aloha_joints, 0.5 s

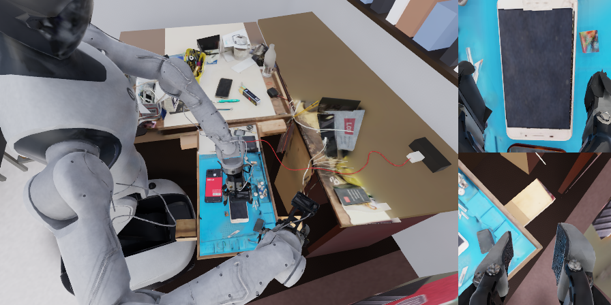R joints -54 -22 59 -88 -22 -25 46, 510 -375 189, 55 38 -74, 58 -82 0, 40. L joints 14 -101 27 -46 31 -28 -15, 387 -187 28, -1 -56 -83, -97 20 -11, 93. Camera 244 -528 927, 16 54 -83, 96 -28 0
[0.237, -1.768, 0.468, -0.805, 0.541, -0.482, -0.255, 0.78, -0.948, -0.388, 1.025, -1.535, -0.387, -0.436, 0.801, 0.33]

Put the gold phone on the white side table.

[0.260, -1.788, 0.479, -0.760, 0.555, -0.490, -0.234, 0.79, -0.948, -0.388, 1.025, -1.535, -0.387, -0.436, 0.801, 0.33]
